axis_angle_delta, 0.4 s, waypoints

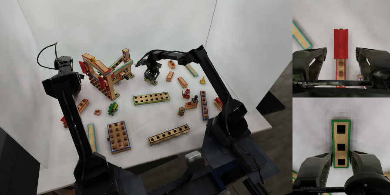R 538 -164 17, -1 0 -100, 52 -85 0, 31. L 453 367 147, -33 33 -89, 70 72 1, 56. Camera -220 190 828, 60 -24 -76, -38 -92 -1

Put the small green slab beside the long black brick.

right position: 0.2 0.0 1.3; rotation: -0.65 -0.64 -0.40 0.7; gripper: 0.0
left position: 0.0 -0.1 -0.1; rotation: 0.19 -0.80 -0.57 0.7; gripper: 5.6
